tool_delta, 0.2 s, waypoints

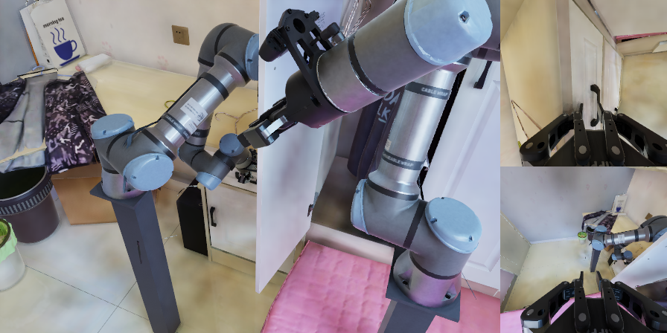R 3 346 483, -59 71 39, 55 0 84, 30. L 8 1023 1167, 22 83 51, -33 55 -76, 34. Camera 974, 0 65 76, 100 0 0

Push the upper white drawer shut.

R500500500500500500499 L499501481493500500499
